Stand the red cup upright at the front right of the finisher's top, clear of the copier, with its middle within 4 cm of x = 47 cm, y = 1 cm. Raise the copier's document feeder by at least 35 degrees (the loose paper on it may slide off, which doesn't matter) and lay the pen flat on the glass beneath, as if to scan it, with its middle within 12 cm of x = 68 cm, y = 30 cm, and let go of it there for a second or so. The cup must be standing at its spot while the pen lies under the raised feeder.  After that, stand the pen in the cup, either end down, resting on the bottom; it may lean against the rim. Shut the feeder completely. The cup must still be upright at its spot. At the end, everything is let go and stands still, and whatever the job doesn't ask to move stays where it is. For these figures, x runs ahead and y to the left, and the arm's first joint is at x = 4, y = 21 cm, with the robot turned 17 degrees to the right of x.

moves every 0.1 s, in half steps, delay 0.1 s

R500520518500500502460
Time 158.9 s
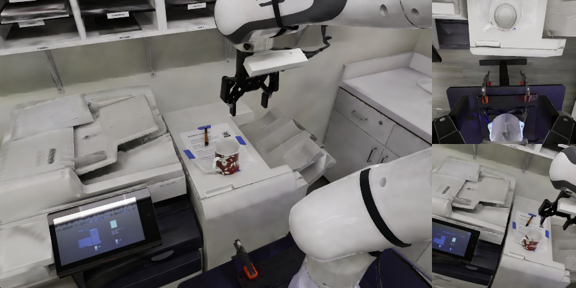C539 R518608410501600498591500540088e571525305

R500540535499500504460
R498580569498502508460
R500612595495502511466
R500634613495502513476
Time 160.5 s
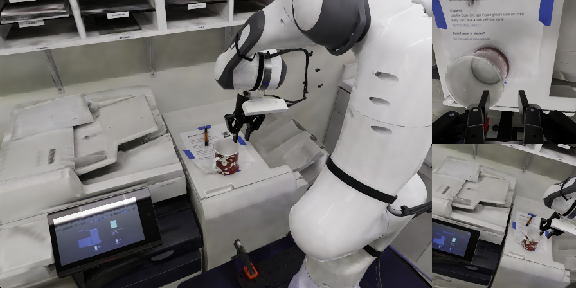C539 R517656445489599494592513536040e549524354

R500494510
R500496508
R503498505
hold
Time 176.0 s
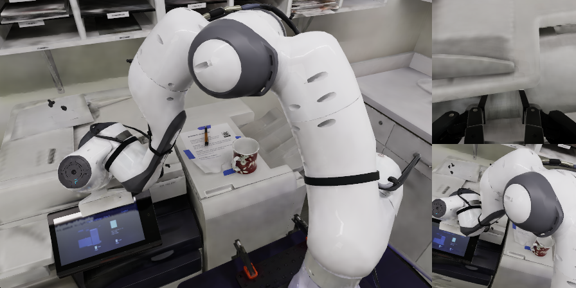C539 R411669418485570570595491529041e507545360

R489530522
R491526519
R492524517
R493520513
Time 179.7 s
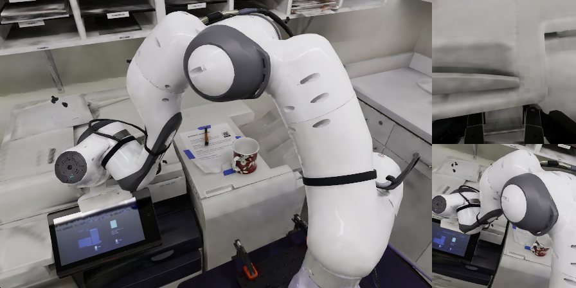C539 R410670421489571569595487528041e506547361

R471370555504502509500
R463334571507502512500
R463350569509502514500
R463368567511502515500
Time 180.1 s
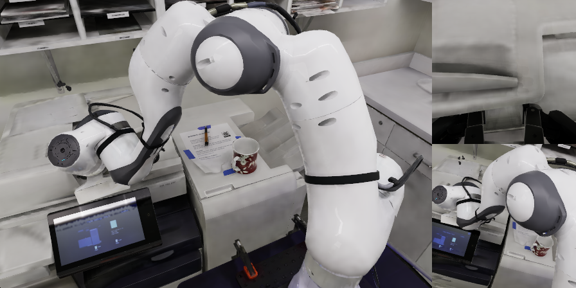C539 R410663422491574566594485530041e509544360

R459346577513502515500
R460366573511504515500
R463378569511504515500
R455352584511504515500
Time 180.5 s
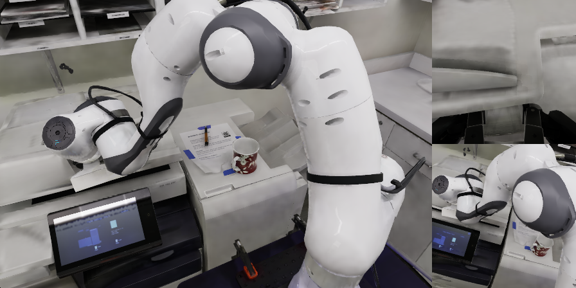C539 R409654424490574566594485530041e512541359

R459368579511504515500
R460378575511504515500
R454354590511504515500
R455368584511506513500
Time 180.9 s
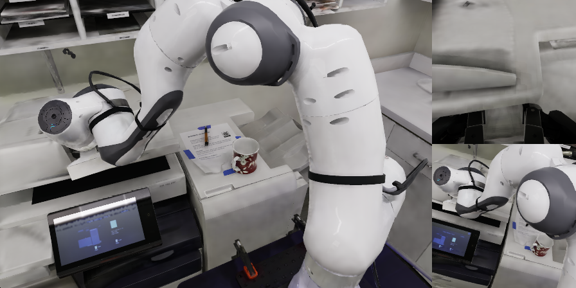C539 R408647427490575566594486531041e514539358

R458380581511506513500
R450358597505506512500
R454376590505504512500
R455388586507504512500
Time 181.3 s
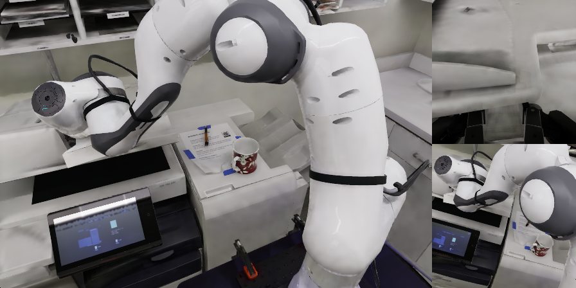C539 R407639430491576564594485530041e515538358

R447368603504504511500
R451386593504504511500
R455398588505506512500
R446384604500506510500
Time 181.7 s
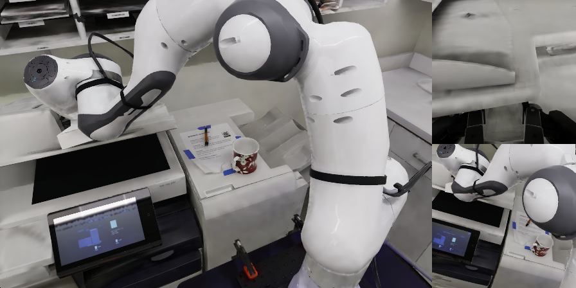C539 R406630434492578562594485531041e516538359

R451402595500504510500
R441376618494504507500
R446394606498504510500
R438382625492506506500
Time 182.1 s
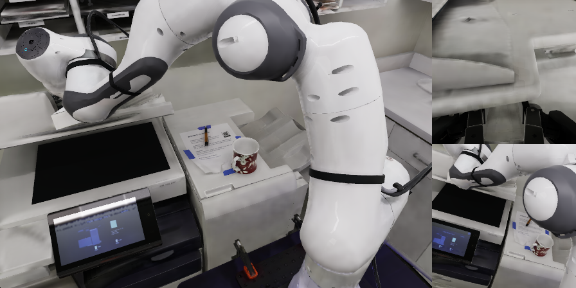C539 R403620440494582558594484532041e515540361

R443406610496504509500
R438398623492504508500
R454450580505504514500
R449438593501506513500
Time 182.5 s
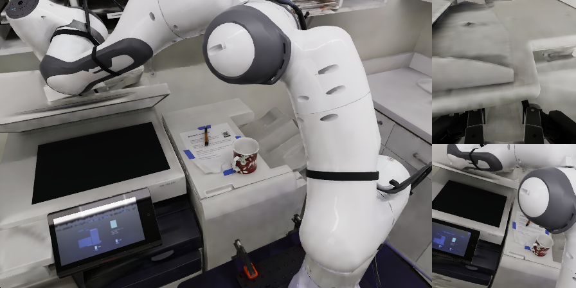C539 R401611447497585553593483532041e512543364

R454452582501504513500
R450444591500504510500
R448440597499504512500
R453450587501506513500
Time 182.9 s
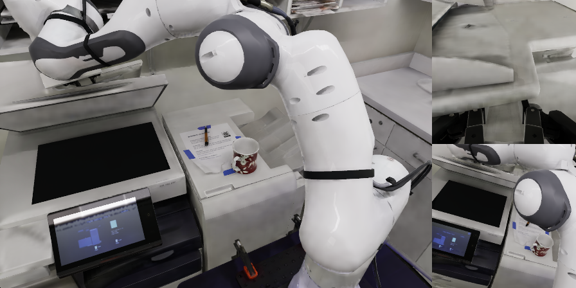C539 R399607451498587550593483533041e509548367

R455462576505506514500
R460474565507506514500
R464480557509504514500
R464484555509504514500
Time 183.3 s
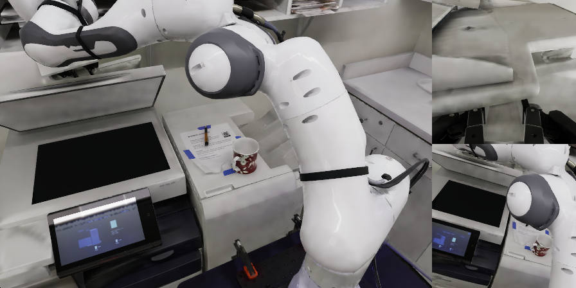C539 R398604454500588548593483533041e505553369

R465486553508504516500
R465486551508504516500
R465488551509504514500
R466488549509504514500
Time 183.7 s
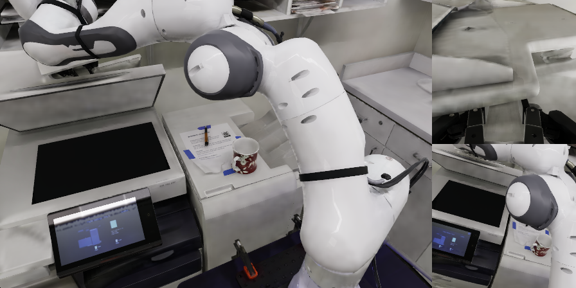C539 R398603455500588548593483533041e505554369

R466488549509504514500
R466488549508504516500
R465488551508504516500
R483470535508504516507
R501454521508504516507
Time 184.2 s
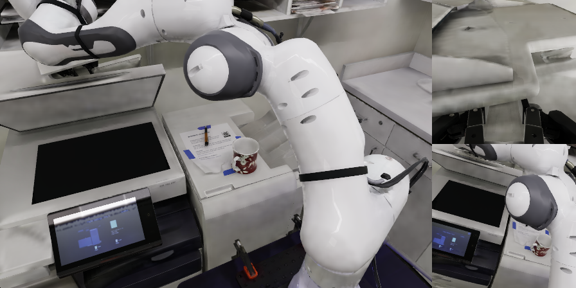C539 R398603455500588547593483532041e505553369

R537422492508504516507
R575398462509504514500
R624410445505508512500
R664436434500512508500
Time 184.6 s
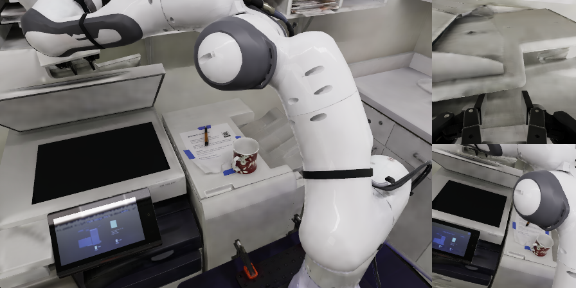C539 R402592451494587549593487534048e514544364

R694486435497516505500
R708526438493520503500
R709562449493520503500
R705580458491520504500
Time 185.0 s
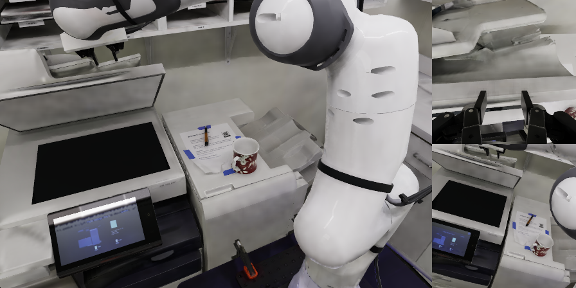C539 R424587444495589546595490529048e530529353

R687602483492518506500
R668616503492516506500
R642634523492514506500
R621644535492514506500
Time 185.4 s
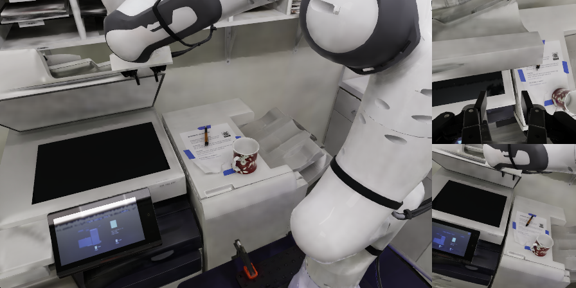C539 R451602441499591540598493520048e543522341

R605648543492512506500
R595648549492512506500
R590646552490512508500
R585648557490510508500
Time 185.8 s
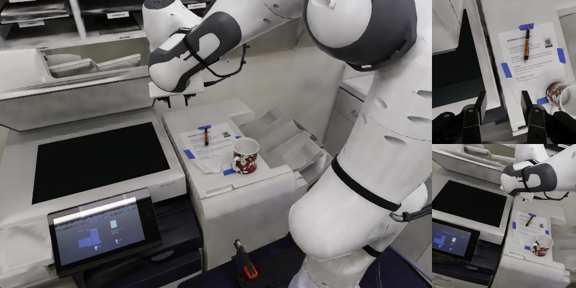C539 R469624446500594535599495513048e545522342

R582650561490510506500
R579652564492510506500
R564654579492510506500
R550656594495508505500
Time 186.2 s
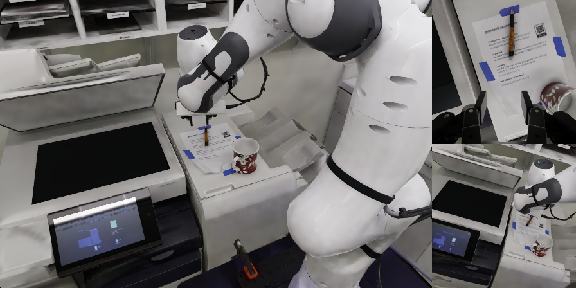C539 R484646452500596529600498507048e544525353

R520640607
R492624619
R472594610
R466572599
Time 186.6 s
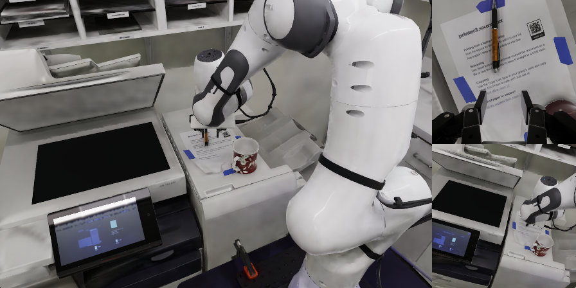C539 R491665462499597526600500503048e541532368

R470546573
R479526553504496499500
R485514538504496499500
R489508530504496499500
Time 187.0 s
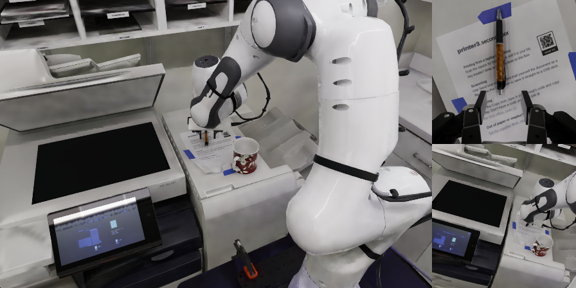C539 R488672470499597525600501503048e538539377

R492506527
R493508523
R493510519
R497510514
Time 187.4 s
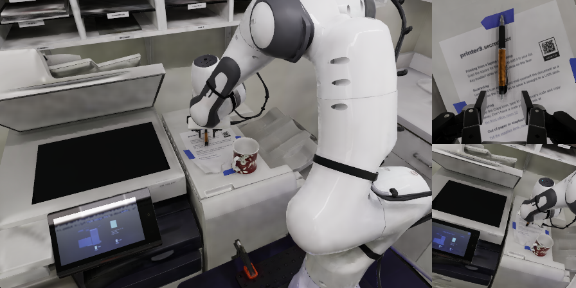C539 R487672472499596527600500504048e537539378

R498506510
R499502506
hold
R499496498
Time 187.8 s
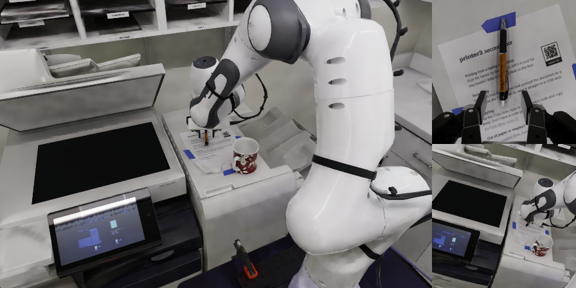C539 R487673474499596527600500505048e537541379

R501496496
R501496496
R501498496
R501498496
R501498496
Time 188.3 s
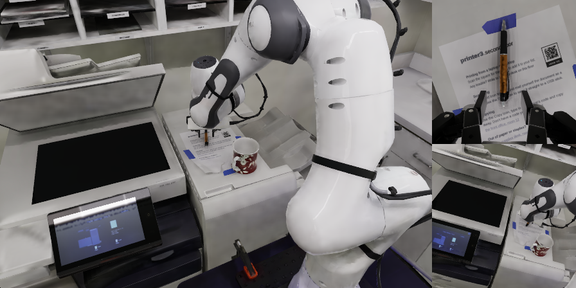C539 R487673474499596527600500505048e537541379

R501498496
R501498496
R501498496
R501498496
R501498496
R501498496
R501498496
R501498496
R501498496
hold
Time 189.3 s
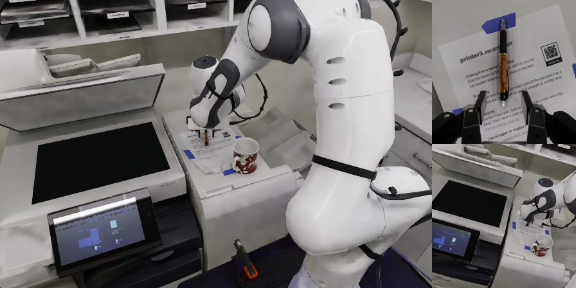C539 R487673474499596527600500504048e537541379

hold
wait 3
R500516502
R501530504
R501540506
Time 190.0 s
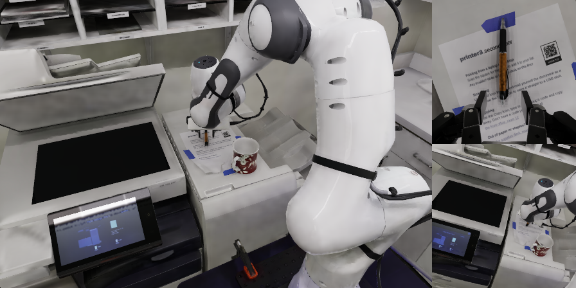C539 R487673473499596527600500504048e537541379

R500546510
R497546514
R496542516
R494536517
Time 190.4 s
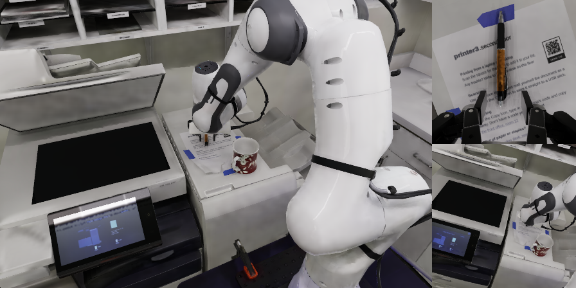C539 R488678472499596527600500504048e536542381

R493532519
R493530521
R493530521
R493526521
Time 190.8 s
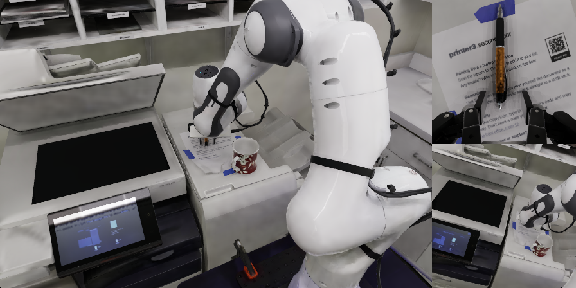C539 R488681472499596527600500504048e535544382

R493520521
R493516521
R493514519
R493512519
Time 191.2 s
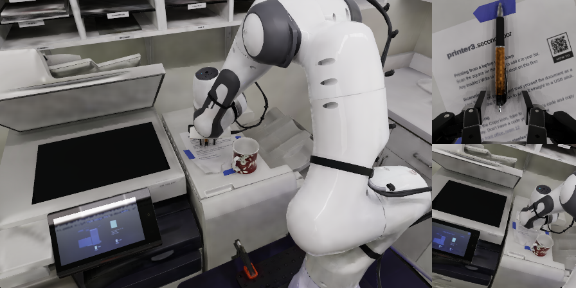C539 R488682472498596527600500504048e535545383

R494514517
R494512515
R497510512
R498506508
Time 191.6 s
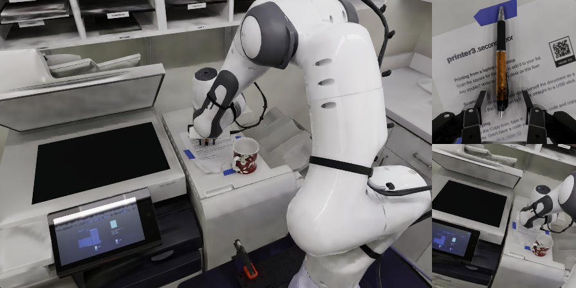C539 R487683474499596527600500504048e534546383

hold
hold
R503502497
R503502497
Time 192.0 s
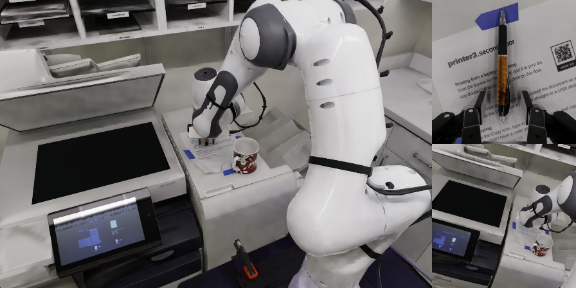C539 R487683475499596528600500504048e534546384

R503502497500500500460
R503500497500500500460
R501500494500500500460
R502502492498500500466
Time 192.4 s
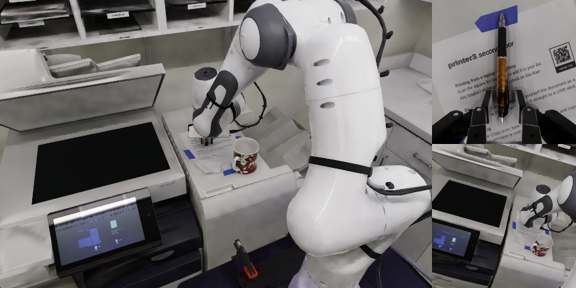C539 R487682476499596528600500504025e534546384

R500504490498500500476
R503498488498500500485
R503498488498500500485
R503498488498500500485
R503498488
R503498488
R503498488
R503498488
R503498488
R503498488
R503498488
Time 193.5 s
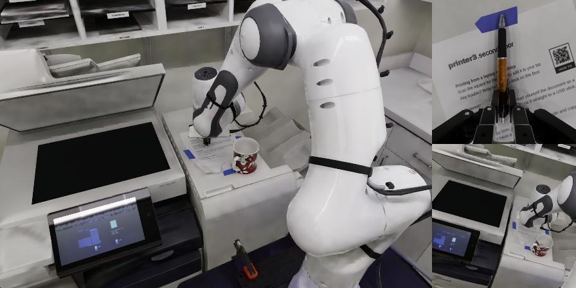C539 R487682476499596528600500504015e534546384

R502498490
R501498494
hold
hold
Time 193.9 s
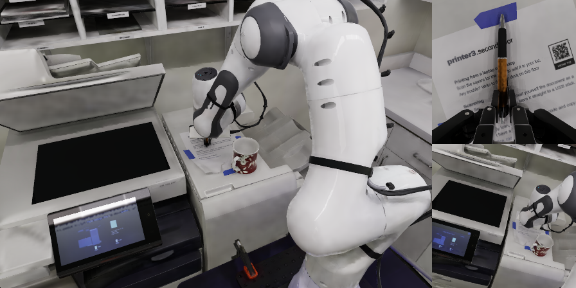C539 R488682475499596528600500505015e534546383

hold
R500474502
R500452502
R478418489
R460392476
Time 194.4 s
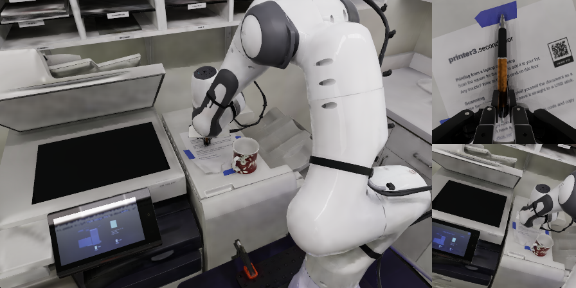C539 R487679474500596527600499504015e534543381

R442408459
R430434447
R426466441
R444486458
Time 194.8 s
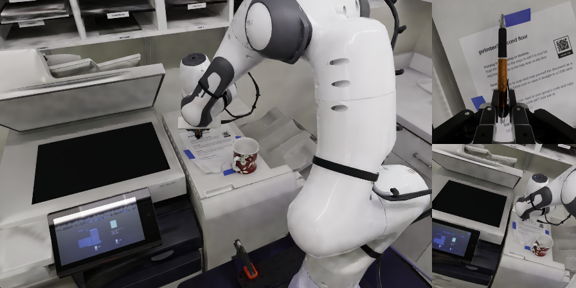C539 R479669468499596527600499505015e535539375

R443492462
R442492466
R433490462
R445488473
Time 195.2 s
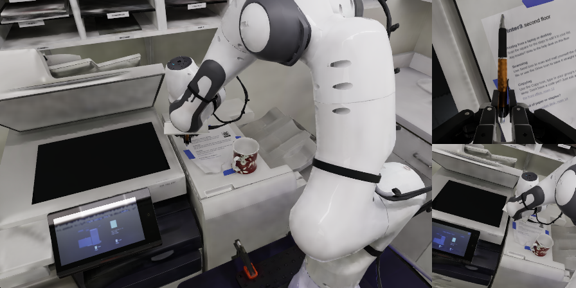C539 R469669459499597526600500505015e531538372

R443486472
R440484474
R431484469
R443484480
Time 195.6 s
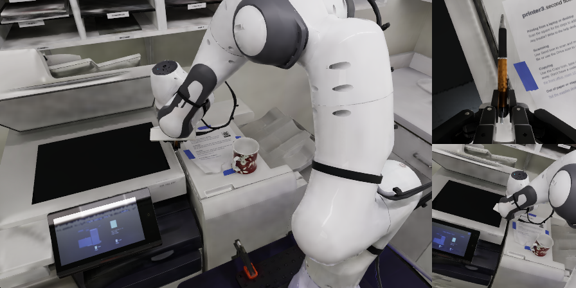C539 R460669451499597525600500505015e528538370

R437484479
R433486480
R422486473
R434488484
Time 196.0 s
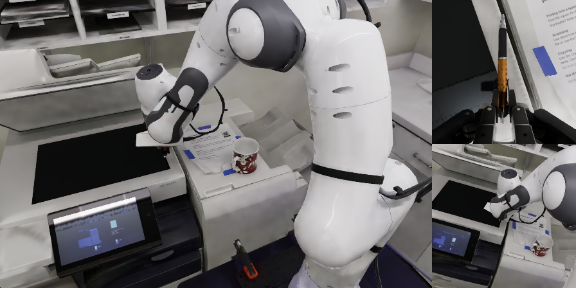C539 R450668443499597525600500505015e525537367

R430490481
R425494480
R419498479
R428500485
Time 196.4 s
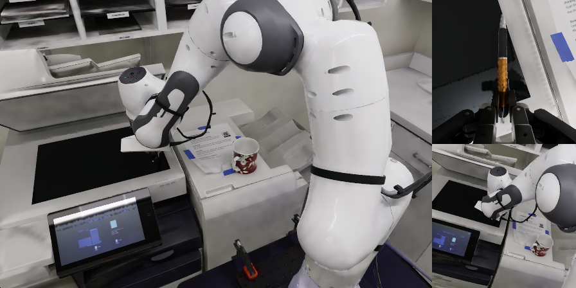C539 R442667436499597526600500505015e522538365

R438518493
R452530505
R458538511
R461540516
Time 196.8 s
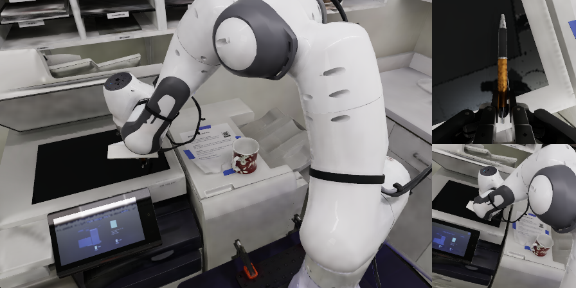C539 R436670431500597526600499504015e518540364

R463534518
R464526520505500503490
R464522520505500503490
R466518523505500503490
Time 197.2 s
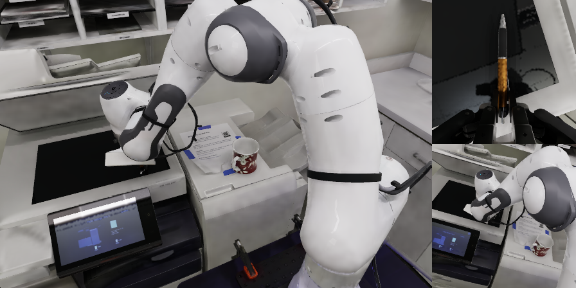C539 R435674430501597525600498504015e516542366

R470518524507500506490
R473520527507500506490
R475516527507498506490
R475512527505498505490
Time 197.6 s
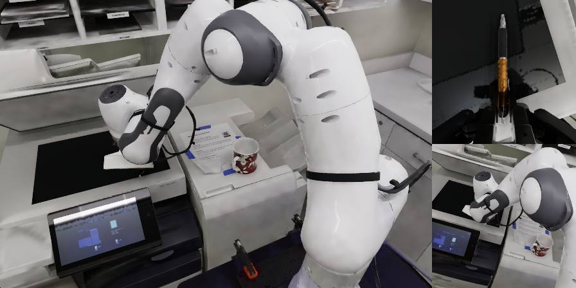C539 R434677430501597525600498504015e514543366

R475506527505498505490
R473502527505498505490
R476502525505498505490
R476502525505498503490
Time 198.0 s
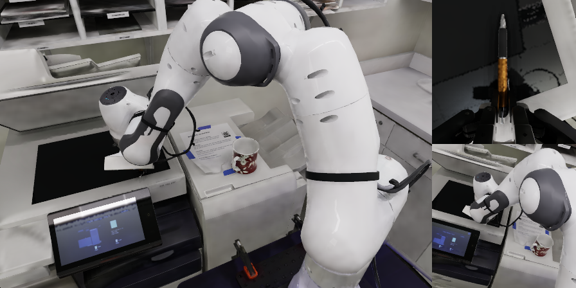C539 R433677430501597525600499504015e514544367

R480504522505498503490
R484506515
R490504508
R498502501
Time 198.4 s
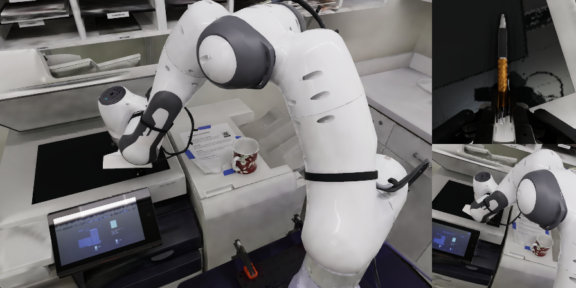C539 R431678433499596527600500505015e513545367

hold
R502496499
R502496499
R502496499
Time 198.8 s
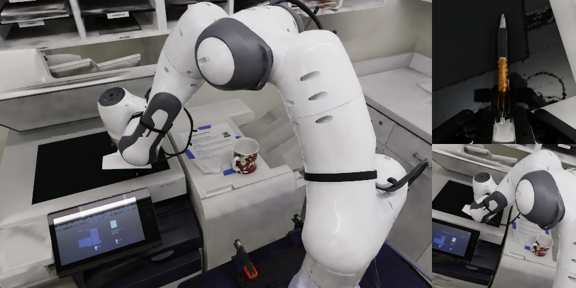C539 R430678433499596528600500504015e512546368

R502496499
R502496499
R502496499
R502496499
R502496499
R502496499
R505496497
R505498497
R505498497
R505500497
R505500497
R505500497
R505500497
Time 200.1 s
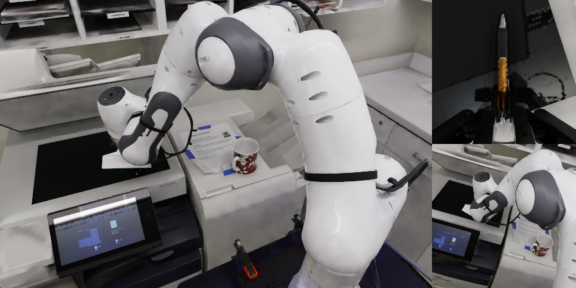C539 R430678433499596528600500505015e512546367

R502502499500500500526
R502502499500500500526
R500502500500500500525
R500502500500500500516
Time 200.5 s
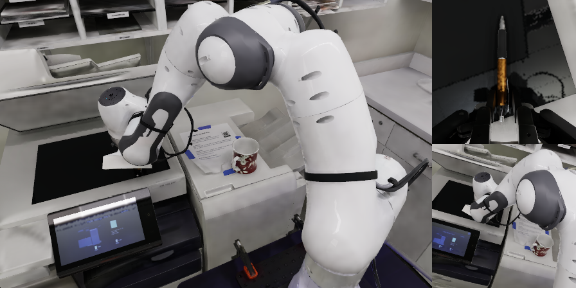C539 R431678433499596527600500505035e512546367

R500500502500500500506
R500502502
R500502500
R498500500
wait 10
R500506502500500500460
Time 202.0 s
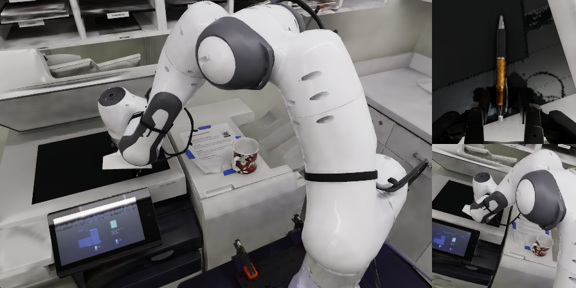C539 R431678433499596527600500505041e512546367

R500512502500500500460
R500514502500500500464
R500514502500500500473
R500514502500500500483
